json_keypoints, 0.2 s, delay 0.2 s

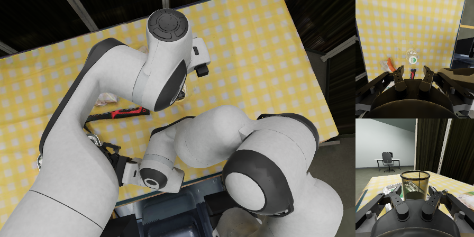R 367 197 103, 44 89 -14, 90 -44 4, 77. L 520 -143 255, -4 0 -100, -100 -7 4, 58. Camera 324 -108 973, 13 -3 -99, -24 -97 0
{"right": {"points": [313.9, 90.7, 119.4, 322.9, 218.4, 100.7, 410.1, 175.9, 104.5]}, "left": {"points": [524.5, -142.4, 374.7, 481.2, -145.4, 256.2, 558.7, -139.8, 253.3]}}

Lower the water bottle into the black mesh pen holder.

{"right": {"points": [315.5, 102.4, 103.6, 334.8, 226.0, 91.0, 401.7, 193.1, 91.6]}, "left": {"points": [523.6, -156.9, 371.7, 483.2, -159.1, 252.2, 560.8, -153.6, 251.3]}}
